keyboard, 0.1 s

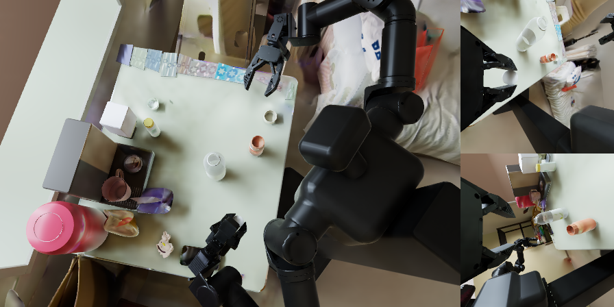R 91 1078 497, -38 28 -88, 84 -29 -45, 72. L 27 1205 56, 43 76 48, 77 -2 -64, 41. Camera 1457, 0 97 25, 100 0 0

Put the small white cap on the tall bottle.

R> a1 f1 s2 i4 q5 j2 x1 L> a8 r10 w22 e2 x41
